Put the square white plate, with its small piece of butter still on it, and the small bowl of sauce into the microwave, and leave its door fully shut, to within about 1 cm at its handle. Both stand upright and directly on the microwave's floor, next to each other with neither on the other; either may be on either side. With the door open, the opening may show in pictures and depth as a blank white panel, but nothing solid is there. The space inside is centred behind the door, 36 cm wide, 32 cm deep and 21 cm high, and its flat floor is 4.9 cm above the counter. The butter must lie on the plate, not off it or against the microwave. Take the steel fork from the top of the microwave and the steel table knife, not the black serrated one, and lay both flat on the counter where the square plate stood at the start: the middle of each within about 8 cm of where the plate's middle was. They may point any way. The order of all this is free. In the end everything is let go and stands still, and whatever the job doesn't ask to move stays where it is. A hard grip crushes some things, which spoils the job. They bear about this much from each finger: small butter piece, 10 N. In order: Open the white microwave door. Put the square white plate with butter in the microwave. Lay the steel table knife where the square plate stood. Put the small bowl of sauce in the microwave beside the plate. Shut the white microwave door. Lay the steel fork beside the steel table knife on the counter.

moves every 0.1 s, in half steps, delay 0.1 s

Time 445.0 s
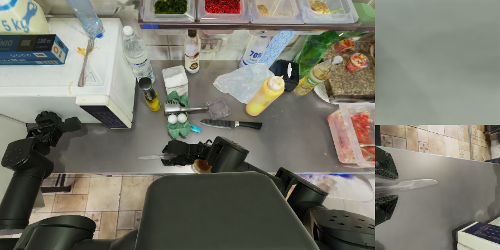C572 R468698281428570506509500600029e584647233 L348687340478545586511589456018e386626205

R596430500500526500500 L550464390503494488500
R611442499500532502500 L566468385504490480500
R624460494498534500500 L577472388507488475500
R626468494497536497500 L578470392508486473500
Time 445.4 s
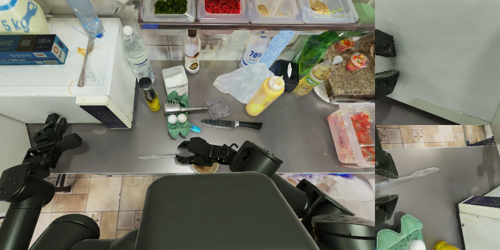C572 R488684283431569521528499596029e595643221 L359680319478545587523589460018e392623183

R626474492497536497500 L592474403504490470500
R626476494497536497500 L602476414503496466500
R628486493495536495500 L616482437500504461500
R628488493495536495500 L625490453496510460500
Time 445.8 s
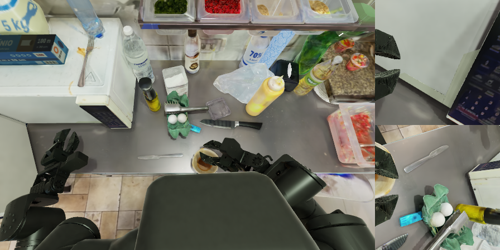C572 R514678284440570538552499585029e602636199 L379675300485547587546581464018e407619164

R628488495495536497500 L630494477494516460500
R626490494494534499500 L633500492493522458500
R628492497494534499500 L636502505493526456500
R629494497495534497500 L637504511493528458500
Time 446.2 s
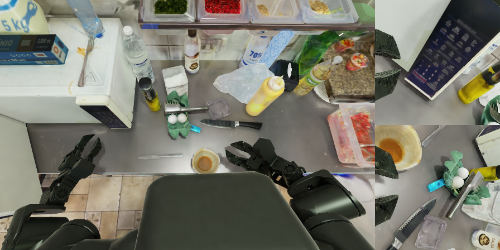C572 R540675285452573549572500570029e600628180 L406675296511552585563562453018e410616159

R629492501498534498500e466474441 L636502513492528459500
R629492501498534500500 L635504509492528459500
R631496500496532499500 L635506498492528463500
R626492503500530500500 L635506492491530467500
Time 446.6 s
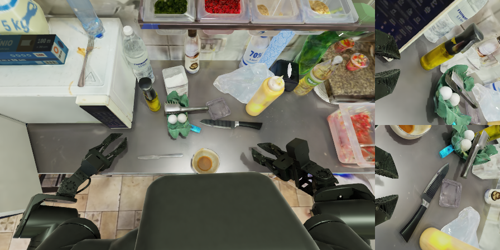C572 R566673285466574557586500551029e593625169 L434677297543549576568538437018e406619164

R598492503500522500500 L635504480492530472500
R571496501500516500500 L633504471493530476500
R532494505502508500500 L631504454492530480505
R508498502e509490498 L626504447493528486505
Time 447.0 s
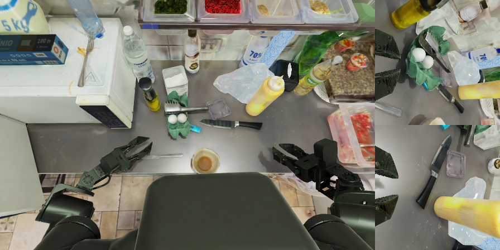C572 R584672286475575562592500538029e589625167 L461678291567543561558521421019e403624170

R496498501e515486497 L622502436493528492507
L620500428493530494505
L615498421495530497506
L612498416496528501500
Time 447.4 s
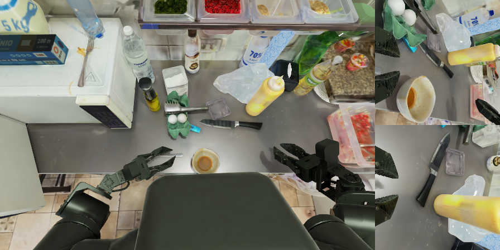C572 R585672286475574562593500537029e590624166 L485680278579543544542514410026e401625173

L610498415496528501506
L610496417496528499505
L585496437496522499505
Re513488499 L565494453496516499500
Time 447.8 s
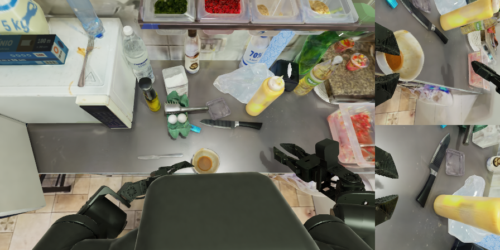C572 R584672286475574562593500538029e591624166 L506681261585545527524511404032e402628176

Re513490499 L533494479500506500500
R505502497 L513492495
L502496500
L502496500
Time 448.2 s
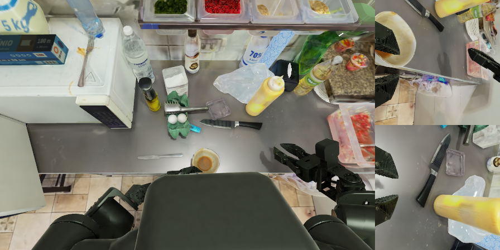C572 R585672286475574562593500538029e592622166 L512680257586546522520511403034e403630177

L502496500
L502496500
hold
hold
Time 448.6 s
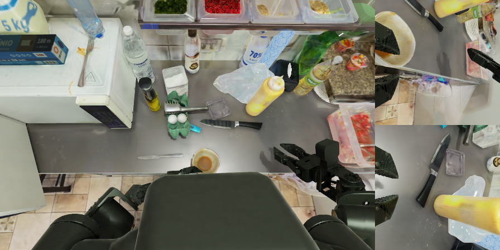C572 R585672286475574562593500538029e592622166 L512680257586545522520511403034e403630177

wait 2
L512514503
L523528507
L533540509
L536544512
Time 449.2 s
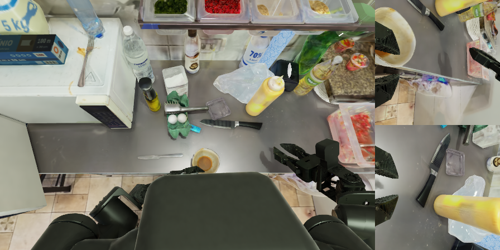C572 R585672286475574562593500538029e592622166 L515684258586546523520510403034e406633178

L531536509
L521526507
L517520506
L515520505
